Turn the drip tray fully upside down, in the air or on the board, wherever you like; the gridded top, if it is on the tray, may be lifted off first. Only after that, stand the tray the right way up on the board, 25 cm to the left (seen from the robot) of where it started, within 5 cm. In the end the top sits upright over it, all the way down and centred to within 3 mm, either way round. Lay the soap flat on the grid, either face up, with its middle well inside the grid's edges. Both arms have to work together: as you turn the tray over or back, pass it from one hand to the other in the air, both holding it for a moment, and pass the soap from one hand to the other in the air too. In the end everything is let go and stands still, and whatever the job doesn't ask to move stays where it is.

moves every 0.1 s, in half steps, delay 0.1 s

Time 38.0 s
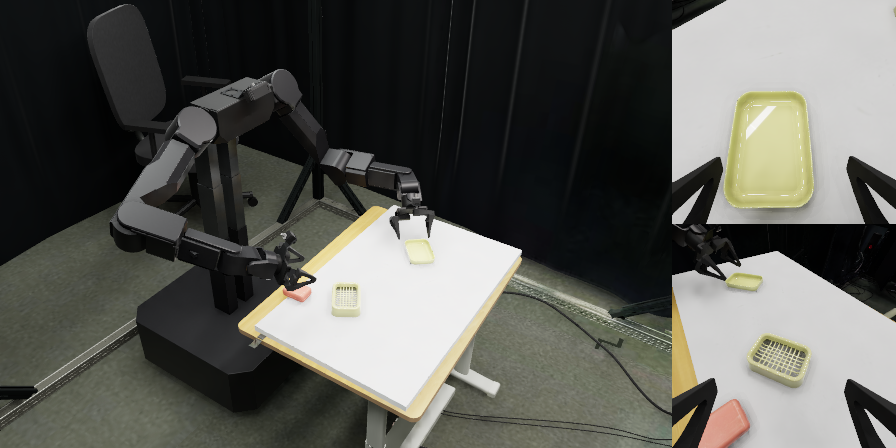C534 R481762583585542533536500407098e371708567 L562792658506564423400500492098e504764745

L451496460502502499500
L432496447
L445498455496506501500
L446500459497508499500
L448502463
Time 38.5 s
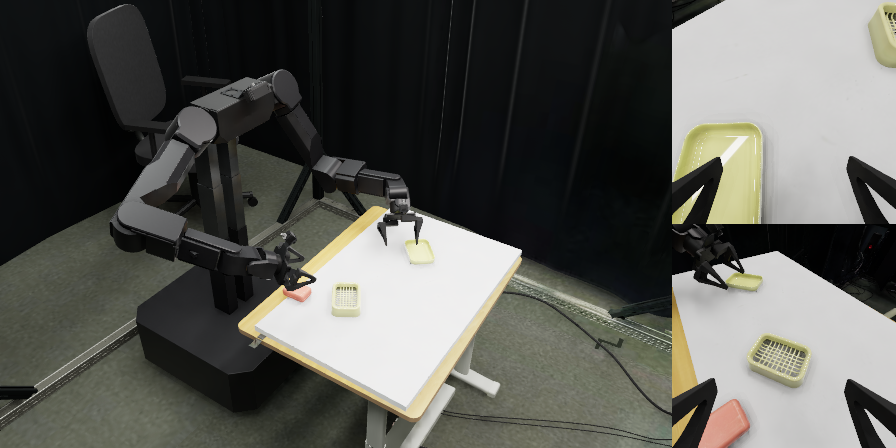C534 R481762583585542533536500407098e371708567 L553791650506564423400500493098e498769739

L432500447500506500500
L438504455500506500500
L447502461500506500500
L448500463
L434500448500506500500
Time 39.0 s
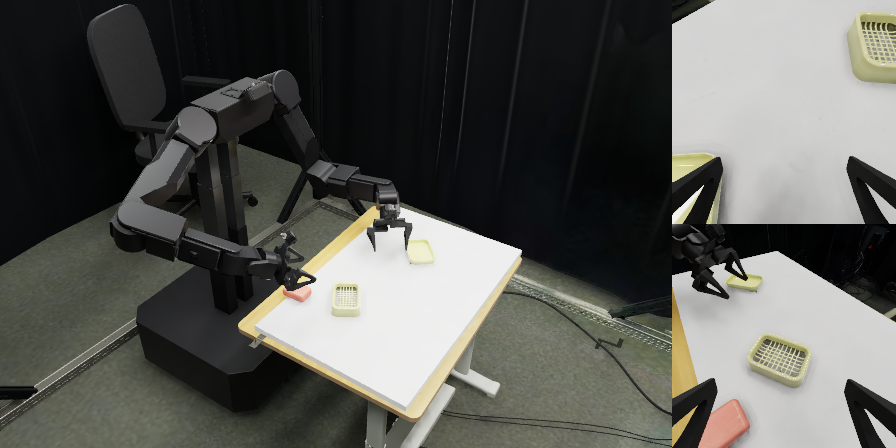C534 R481762583585542533536500407098e371708567 L543791641504565424400500495098e493772735

L440500458498506501500
L445502462500504500500
L448504463502504499500
L428500447500508500500
L443500459
